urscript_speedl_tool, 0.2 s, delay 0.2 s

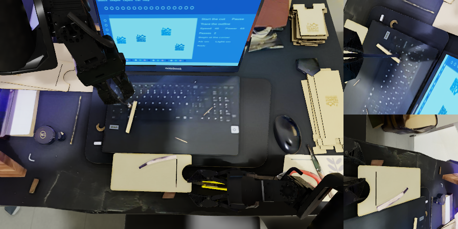R 13 680 -1, -79 61 2, 3 0 100, 25. L -143 539 192, 7 98 -17, 92 0 38, 8. Camera 716, -5 96 27, 100 6 0

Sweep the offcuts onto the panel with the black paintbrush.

speedl(in_tool([0.000, 0.000, 0.000, 0.00, 0.00, 0.00]), a=5) # right
rq_move(205) # right
speedl(in_tool([-0.061, 0.047, 0.011, 0.07, 0.01, 0.35]), a=5) # left
rq_move(255) # left
